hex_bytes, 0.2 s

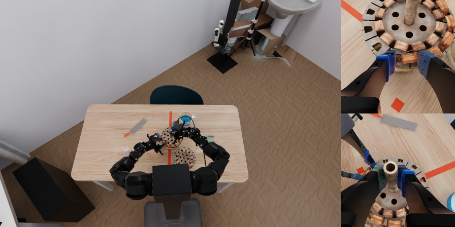R -27 1196 529, -73 58 36, 43 -1 90, 13. L -84 1268 489, 65 58 50, 61 0 -79, 30. Camera 1370, -2 88 48, 100 2 0

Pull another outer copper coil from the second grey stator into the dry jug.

8008008008097F980BFFF7C97FA824800800800ACC
